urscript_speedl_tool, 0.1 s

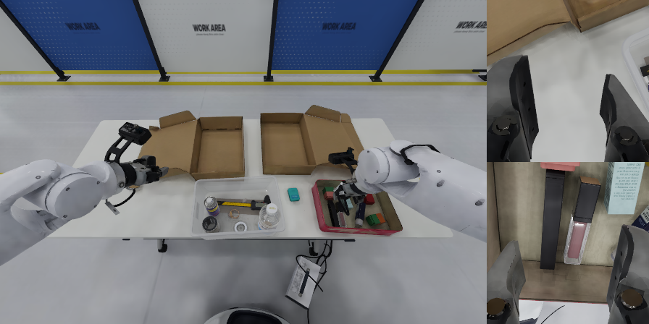R 326 580 266, 4 99 15, 99 -6 9, 54. L -255 461 308, 26 71 66, 93 0 -37, 40. Camera 682, -1 82 58, 100 1 0

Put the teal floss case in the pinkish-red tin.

speedl(in_tool([0.032, -0.066, 0.006, 0.03, -0.01, 0.00]), a=5) # right
rq_move(141) # right
speedl(in_tool([0.000, 0.000, 0.000, 0.00, 0.00, 0.00]), a=5) # left
rq_move(168) # left
